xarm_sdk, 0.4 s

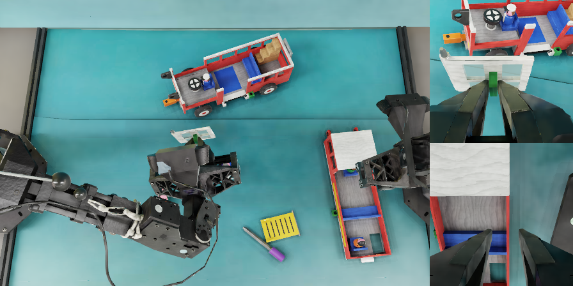R -1 -314 78, 0 1 -100, 11 -99 -1, 22. L 58 50 134, 88 1 -47, 10 -98 17, 6. Camera -149 8 809, 29 1 -96, 0 -100 -1
right.set_servo_cartesian([-0.6, -314.1, 77.8, -179.5, 0.2, 6.6])
right.set_gripper_position(304)
left.set_servo_cartesian([58.0, 50.2, 133.7, 159.9, -60.2, 23.7])
left.set_gripper_position(88)

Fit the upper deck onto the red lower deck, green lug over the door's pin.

right.set_servo_cartesian([0.1, -315.5, 59.9, -180.5, 0.2, 6.1])
right.set_gripper_position(311)
left.set_gripper_position(0)
